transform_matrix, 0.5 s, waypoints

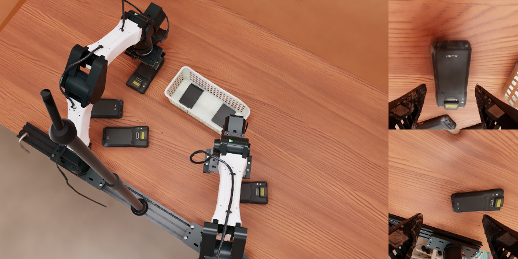R 212 -157 136, 0 0 -100, 39 -92 0, 81. L 407 256 63, 1 0 -100, 1 -100 0, 72. Camera -54 -205 1394, 24 15 -96, 52 -85 0
right matrix: 0.919 0.394 -0.005 0.212 0.394 -0.919 0.002 -0.157 -0.004 -0.004 -1.000 0.136; gripper: 0.081
left matrix: 1.000 0.014 0.013 0.407 0.014 -1.000 -0.002 0.256 0.013 0.002 -1.000 0.063; gripper: 0.072

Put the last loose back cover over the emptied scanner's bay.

right matrix: 0.919 0.394 -0.004 0.213 0.394 -0.919 0.003 -0.157 -0.003 -0.004 -1.000 0.136
left matrix: 1.000 0.014 0.006 0.402 0.014 -1.000 -0.007 0.256 0.006 0.007 -1.000 0.067
